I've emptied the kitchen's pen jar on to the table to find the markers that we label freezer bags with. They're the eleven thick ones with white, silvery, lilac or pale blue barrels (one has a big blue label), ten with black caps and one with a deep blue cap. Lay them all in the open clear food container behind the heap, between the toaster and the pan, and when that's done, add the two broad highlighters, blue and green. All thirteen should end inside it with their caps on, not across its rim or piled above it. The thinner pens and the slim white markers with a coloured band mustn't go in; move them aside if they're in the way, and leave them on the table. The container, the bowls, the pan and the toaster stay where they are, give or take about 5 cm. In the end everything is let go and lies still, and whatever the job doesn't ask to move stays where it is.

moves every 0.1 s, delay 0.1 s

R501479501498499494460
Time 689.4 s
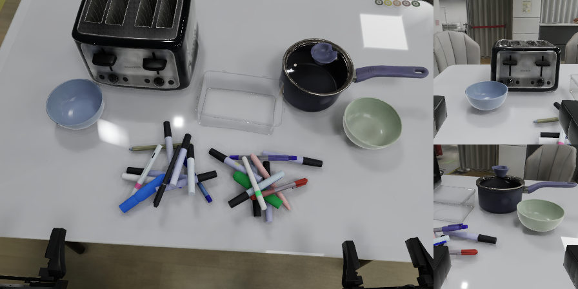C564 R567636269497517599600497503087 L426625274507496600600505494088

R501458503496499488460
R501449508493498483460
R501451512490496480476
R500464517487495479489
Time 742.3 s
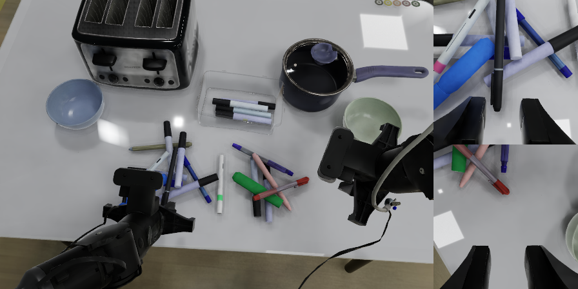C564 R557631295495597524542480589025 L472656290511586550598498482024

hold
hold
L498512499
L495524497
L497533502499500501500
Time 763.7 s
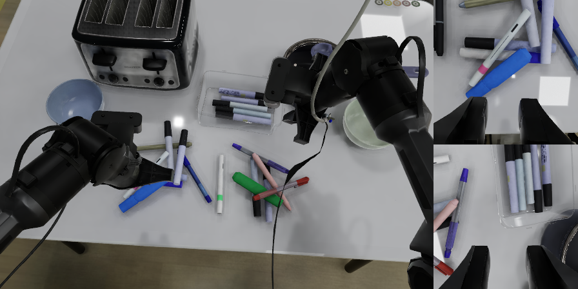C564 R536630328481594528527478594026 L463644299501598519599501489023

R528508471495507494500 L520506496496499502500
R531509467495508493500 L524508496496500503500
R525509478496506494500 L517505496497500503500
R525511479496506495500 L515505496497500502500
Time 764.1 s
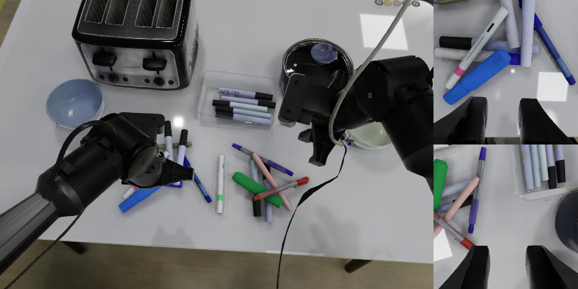C564 R542628317485595527532479592026 L471647299500599515599501490022

R527514475496506495500 L514506496497500502500
R529516471496507494500 L515507495497500502500
R524515480496505494500 L511504494498500502500
R522515484496504494500 L506501494
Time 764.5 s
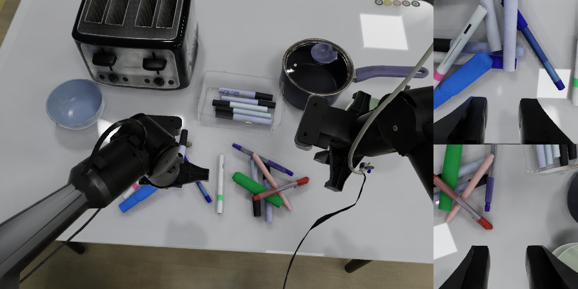C564 R547627306488595527537478590026 L477652300499599513599502490022

R521516487496504495500 L501499495
R520516488496504495500 L500498495
R518516491496503495500 L500498496
R516516493495503495500 L499497496
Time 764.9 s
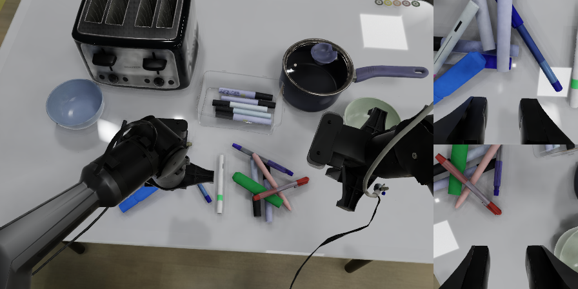C564 R551627300490595528539478589026 L478654300498599512600503491023

R515516496495502495500 L499497496
R514516497495502495500 L498497495
R514516498495502495500 L498497495
R514517498494502495500 L498497495
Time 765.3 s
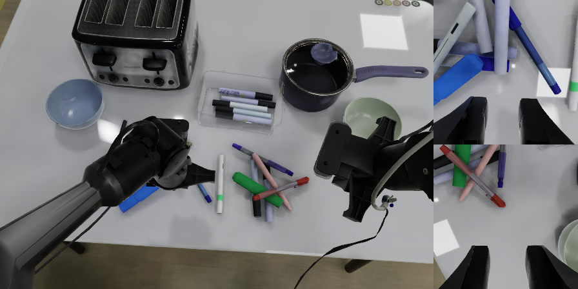C564 R553627296491595529541477588026 L479654300499599512600503491023

R514517498494502495500 L498498494
R512517500494502495500 L497497494
R510517502494501495500 L497496494
R509517503494501496500 L497496494
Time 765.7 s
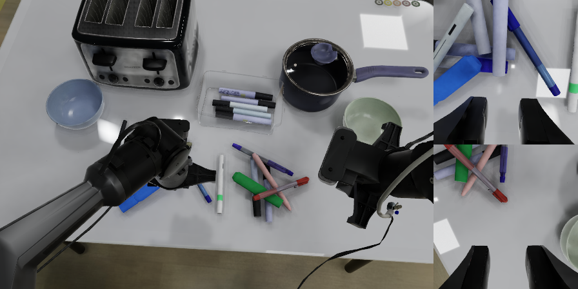C564 R554627294492595529541476588026 L479655300499599512600502491023

R509517504494501496500 L496496494
R509516505494501496500 L496495494
R508516505494501496500 L497495494
R506515504495501496500 L498494496
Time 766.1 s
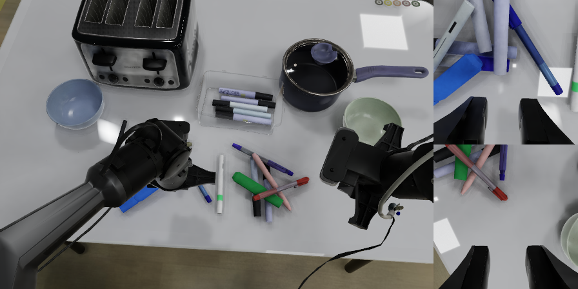C564 R555627294493596529542477588026 L479655300498599512599503490023

R505511503496500497500 L498495497
R503506502 L499497499
R501503500 L499499499
hold
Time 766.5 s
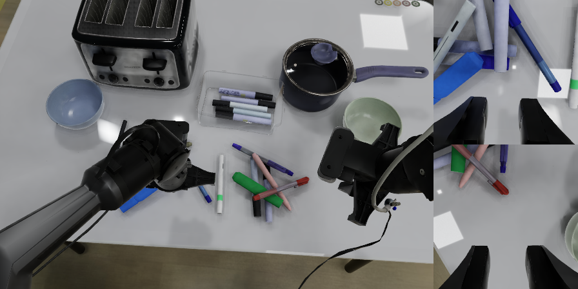C564 R557631295495597525542479588026 L479654299498599513599503490023

hold
hold
L499514500498499502500
L498529501496499503500
L498537501495499504500
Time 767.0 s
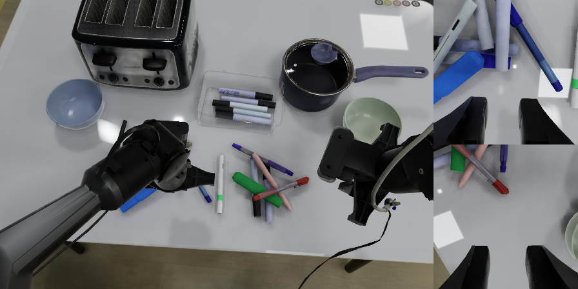C564 R557631295496597525542479588026 L478655299497599512599504490023

L498539502496500503500
L499534504
L499525504
L499519504
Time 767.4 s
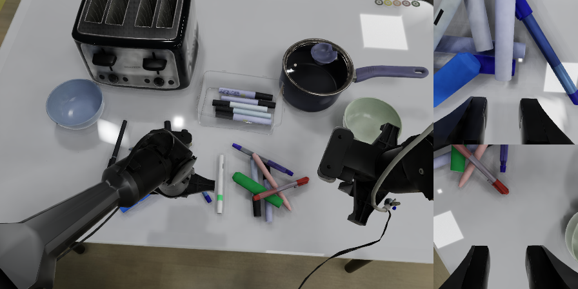C564 R557631295496597525542479588026 L478665299494599508599507490023

L499513504
L499509504
L499507511
L499507519
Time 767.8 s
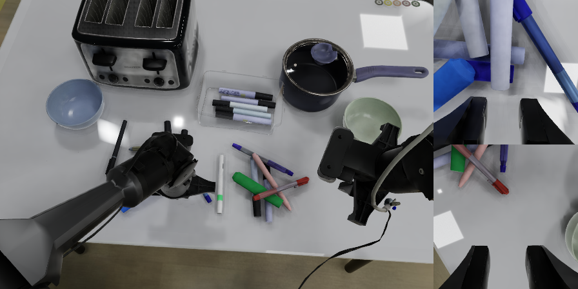C564 R557631295496597525542479588026 L478668299494599508599507490023

L500506525
L500505527
L499504519
L499503511
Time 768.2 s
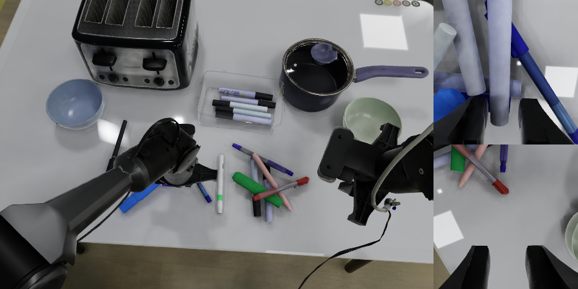C564 R557631295496597525542479588026 L479670307494599509599507491023

L499502505499500500477
L499501503499500500477
L498501502499500500486
L498501502499500500486
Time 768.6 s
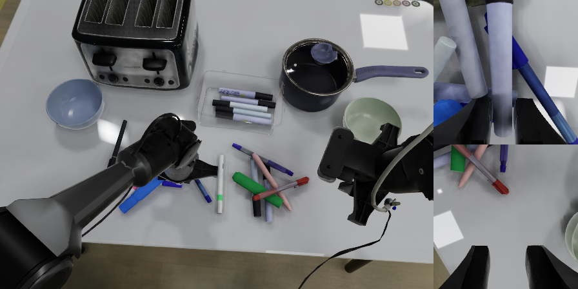C564 R557631295496597525542479588026 L479670308494599509599507491015

L498501502500500499486
L499490499
L500479496
L501464496504500497490
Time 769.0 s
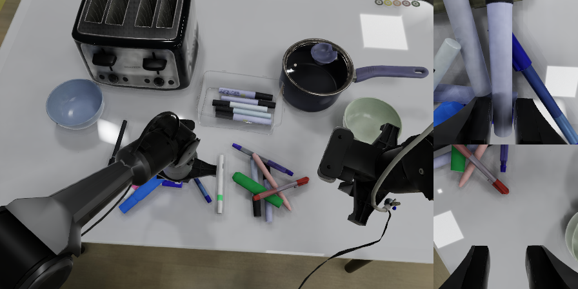C564 R557631295496597525542479588026 L478670308493599508599507490015

L502450497508500495490
L503444499510500493490
L502445499511500493490
L503463499507500495490
